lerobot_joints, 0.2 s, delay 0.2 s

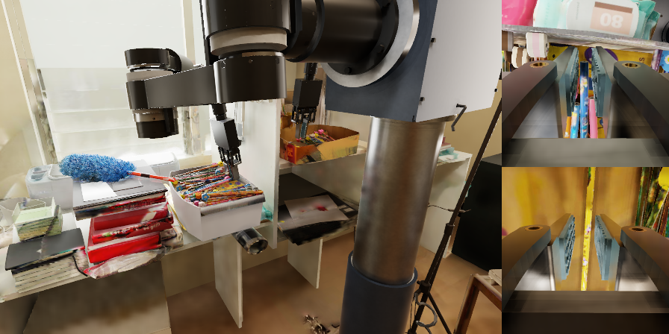R joints 5 68 -73 87 89 58, 481 -174 276, 15 -1 -99, -12 -99 -1, 17. L joints 7 79 -50 85 -77 -128, 509 112 163, 0 -21 -98, -100 -1 0, 10. Camera -302 599 517, 78 -54 -33, -57 -82 0
{"right_j1.pos": 5.4, "right_j2.pos": 68.1, "right_j3.pos": -73.3, "right_j4.pos": 87.3, "right_j5.pos": 88.8, "right_j6.pos": 58.2, "right_grip.pos": 20, "left_j1.pos": 7.1, "left_j2.pos": 78.6, "left_j3.pos": -49.5, "left_j4.pos": 84.7, "left_j5.pos": -77.2, "left_j6.pos": -127.6, "left_grip.pos": 12}

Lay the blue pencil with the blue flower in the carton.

{"right_j1.pos": 5.4, "right_j2.pos": 68.1, "right_j3.pos": -73.3, "right_j4.pos": 87.3, "right_j5.pos": 88.8, "right_j6.pos": 58.2, "right_grip.pos": 23, "left_j1.pos": 7.3, "left_j2.pos": 78.5, "left_j3.pos": -49.5, "left_j4.pos": 84.8, "left_j5.pos": -77.0, "left_j6.pos": -127.4, "left_grip.pos": 2}
